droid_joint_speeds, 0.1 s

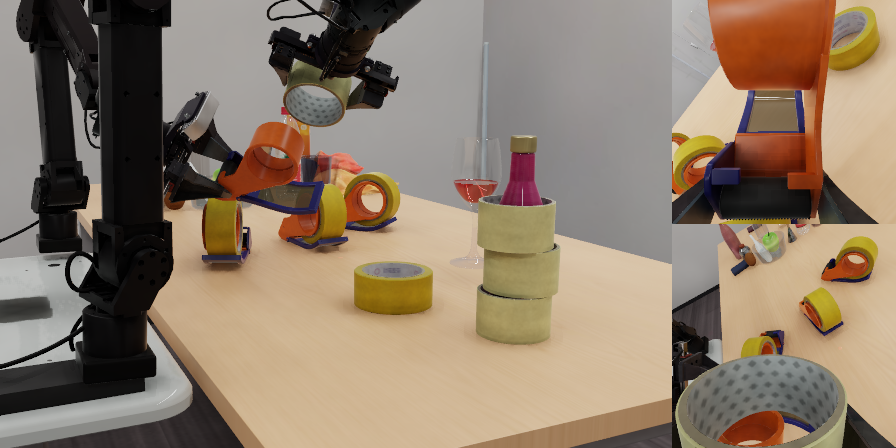R joints 16 89 87 -53 -54 -28, 315 -72 275, 7 87 -49, 89 -28 -37, 85. L joints -78 80 45 -9 -52 5, 210 7 156, 85 -25 -45, -50 -63 -59, 60. Camera -103 -1048 288, 41 89 -18, 91 -42 0

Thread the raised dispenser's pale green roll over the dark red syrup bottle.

[-0.30, -0.28, -0.24, 0.30, -0.05, 0.07, 0.50, 0.00, 0.00, 0.00, 0.00, 0.00, 0.00, 0.79]
